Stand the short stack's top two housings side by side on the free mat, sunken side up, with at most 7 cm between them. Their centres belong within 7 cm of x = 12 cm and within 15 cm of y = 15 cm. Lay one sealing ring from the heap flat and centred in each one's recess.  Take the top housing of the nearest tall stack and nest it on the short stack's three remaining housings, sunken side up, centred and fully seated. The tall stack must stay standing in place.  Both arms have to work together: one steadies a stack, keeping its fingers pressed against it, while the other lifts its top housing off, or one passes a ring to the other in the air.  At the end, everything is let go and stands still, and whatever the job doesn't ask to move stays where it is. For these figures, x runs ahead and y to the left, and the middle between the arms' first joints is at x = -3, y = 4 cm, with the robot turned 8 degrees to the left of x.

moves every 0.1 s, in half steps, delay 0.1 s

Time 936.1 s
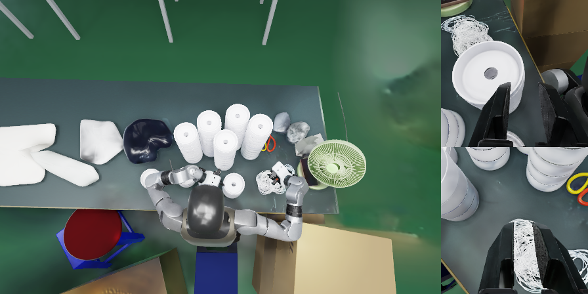C571 R565750305453574548572501569016e575723241 L510744285575559469462501408025e436730291

L500494502
L500496502
hold
hold
hold
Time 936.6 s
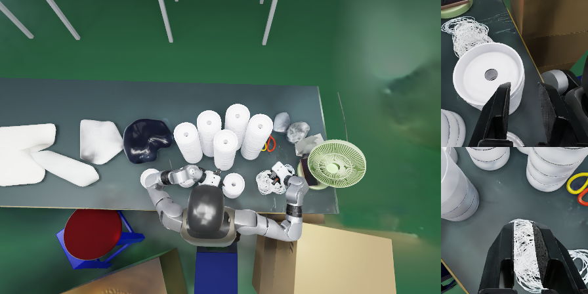C571 R565750305453574548572501569016e575723241 L510744285575558469462501408025e436730292

hold
hold
hold
hold
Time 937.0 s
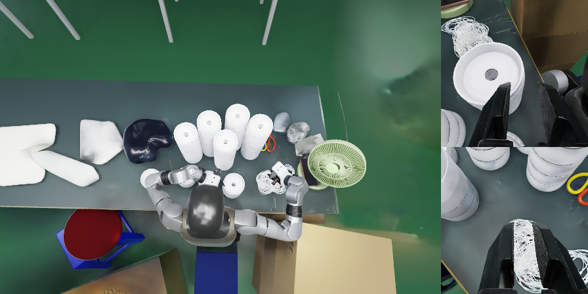C571 R565750305453574548572501569016e575723241 L510744285575558469462501408025e436730291

hold
hold
hold
hold
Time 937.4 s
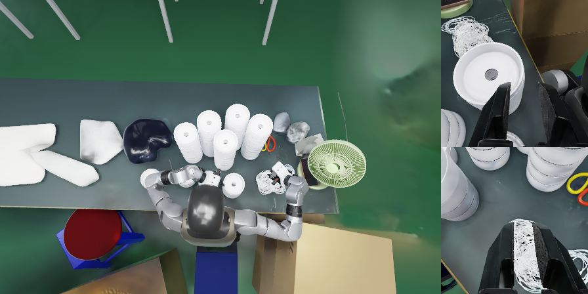C571 R565750305453574548572501569016e575723241 L510744285575558469462501408025e436730291

hold
hold
hold
hold
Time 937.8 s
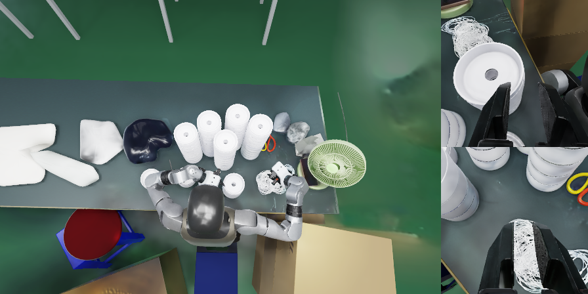C571 R565750305453574548572501569016e575723241 L510744285575558469462501408025e436730291

done
